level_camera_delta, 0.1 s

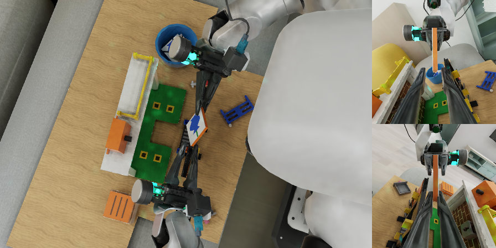R 28 743 169, -24 10 -97, -86 -48 16, 6. L 8 751 90, 24 -10 97, 86 48 -17, 21. Camera 955, 0 98 18, 100 0 0

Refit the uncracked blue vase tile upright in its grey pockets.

R500500500500500500494 L501499504501500500501
